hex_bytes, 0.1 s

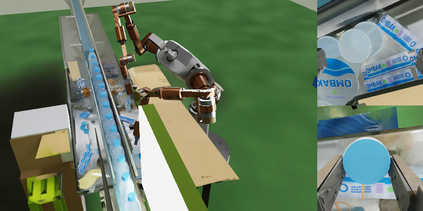R -187 1148 1792, 18 98 5, 18 2 -98, 31. L -115 1077 1259, -19 97 -13, 10 15 98, 67. Base. Camera 1222, 0 56 83, 100 0 0

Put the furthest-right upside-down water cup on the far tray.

8057D97E98278087FFBA27E980481C7F481F81034A800800800
